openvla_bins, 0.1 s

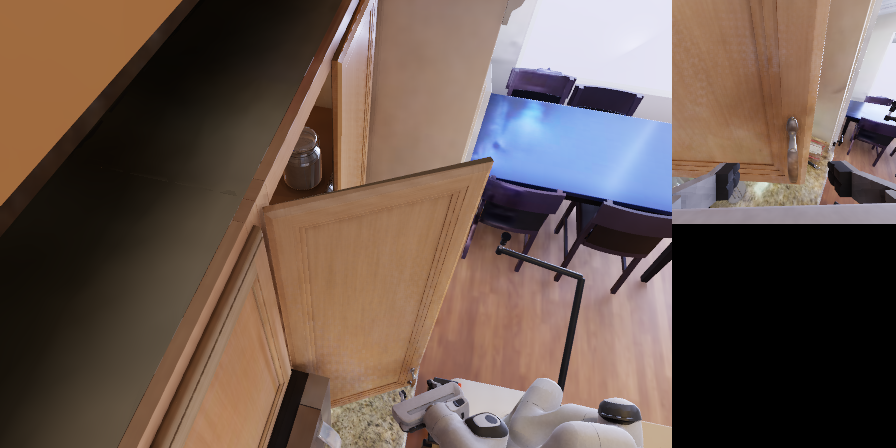R 231 470 1397, -34 -35 87, 93 -27 26, 76. Camera 2039, 0 -60 -80

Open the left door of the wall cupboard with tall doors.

129 128 122 128 128 128 255
